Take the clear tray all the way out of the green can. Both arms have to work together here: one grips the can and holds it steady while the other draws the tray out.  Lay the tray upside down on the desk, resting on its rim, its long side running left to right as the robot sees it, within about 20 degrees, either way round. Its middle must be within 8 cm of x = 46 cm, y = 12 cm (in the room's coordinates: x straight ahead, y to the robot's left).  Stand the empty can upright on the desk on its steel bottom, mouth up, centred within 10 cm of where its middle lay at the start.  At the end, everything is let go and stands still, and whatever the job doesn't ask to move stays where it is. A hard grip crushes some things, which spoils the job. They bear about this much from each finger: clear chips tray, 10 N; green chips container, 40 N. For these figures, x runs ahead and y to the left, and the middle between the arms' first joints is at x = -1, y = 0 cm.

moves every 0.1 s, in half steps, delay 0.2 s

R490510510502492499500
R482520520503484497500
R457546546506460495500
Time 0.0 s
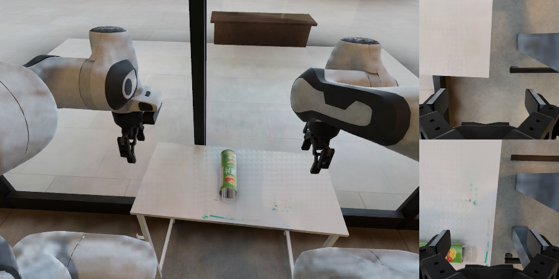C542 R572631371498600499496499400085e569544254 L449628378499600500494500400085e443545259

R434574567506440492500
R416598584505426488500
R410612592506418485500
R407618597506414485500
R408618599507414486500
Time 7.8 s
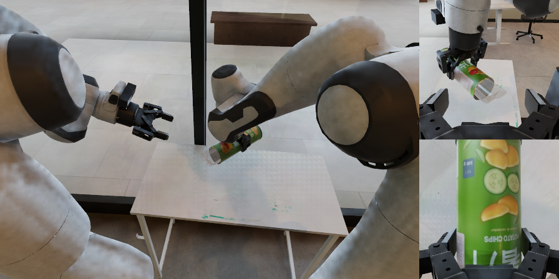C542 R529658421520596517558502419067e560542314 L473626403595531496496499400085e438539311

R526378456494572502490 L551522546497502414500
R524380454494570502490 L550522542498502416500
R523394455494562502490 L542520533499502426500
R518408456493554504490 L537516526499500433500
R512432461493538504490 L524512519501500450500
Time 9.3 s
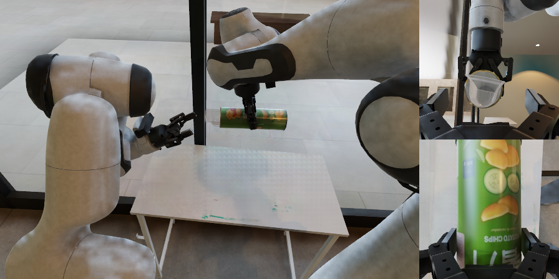C542 R538626412525597500493502400067e565538303 L489628413587451495494499400085e447563355

R500498497
hold
hold
hold
hold
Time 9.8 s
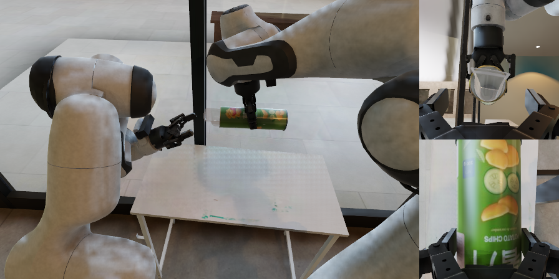C542 R537625411525597499493500400067e565538302 L489629413586450496495500400085e447564356

hold
hold
L510490497501500494500
L517484496502502490500
L541464493507502476500
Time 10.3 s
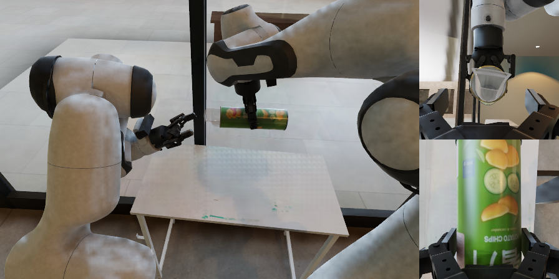C542 R538625411525597498494500400067e565538302 L489628413586450495495500400085e447564356

L556452490511502463500
L568444488513504453500
L567444487515504449500
L554454490514504455500
L541462493512504461500
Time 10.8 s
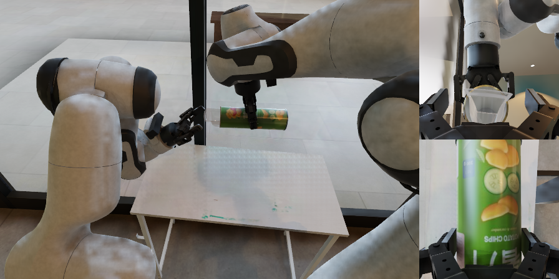C542 R538625411525597498494500400067e565538302 L497619411575434491494507400085e449565357

L523476497510502471500
L513484500506502479500
L506494501504500489500
hold
hold
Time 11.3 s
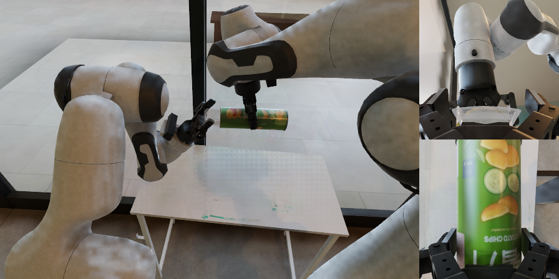C542 R538625411525597498494500400067e565538302 L504612410558420485494514401085e452570361

hold
hold
L501504502
hold
hold
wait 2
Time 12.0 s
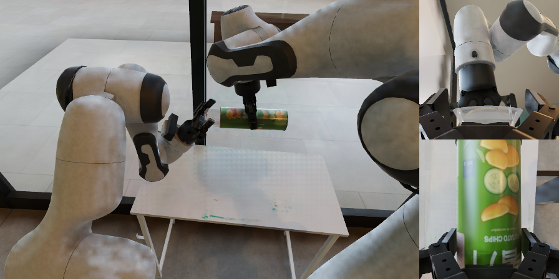C542 R538625411525597498494500400067e565538302 L504612410557419485495515401085e452571361

hold
hold
L502498499500502500467
L502498499500502500467
L502498499500502500470
L503500500500500500479
